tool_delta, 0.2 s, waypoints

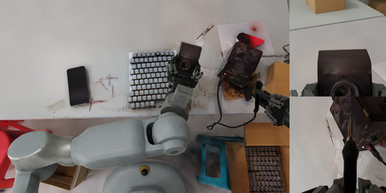R 355 644 150, -33 64 69, 17 76 -62, 19. L 147 665 275, 27 44 86, 95 2 -31, 70. Camera 852, 1 98 21, 100 -1 0

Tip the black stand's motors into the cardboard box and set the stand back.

R500500500500500500481 L511502488499502499459
